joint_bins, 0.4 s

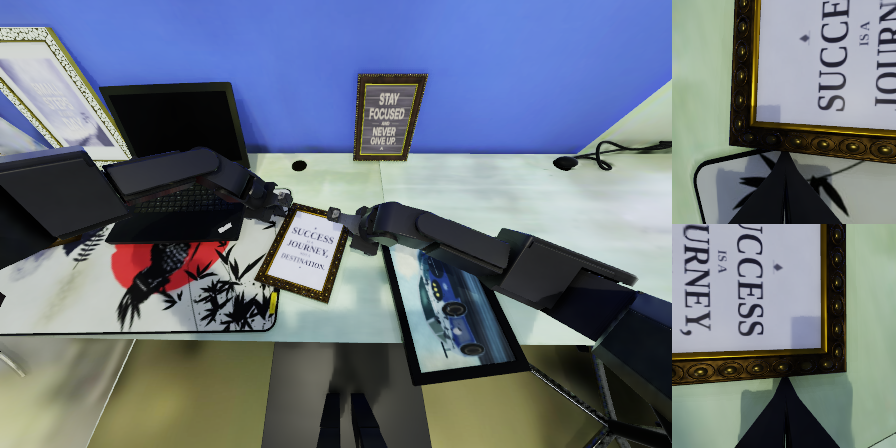R joints -32 27 65 -105 -30 9 67, 460 -16 15, 29 36 -89, 94 -30 18, 0. L joints 61 -45 -86 84 24 -51 -18, 528 181 17, 6 -43 -90, -95 26 -19, 0. Torso joints 80. Base. Camera 219 25 495, 50 1 -86, 0 -100 -1

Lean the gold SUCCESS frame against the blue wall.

125 121 126 124 125 125 138 0 129 129 129 139 140 131 113 0 128 128 128 128
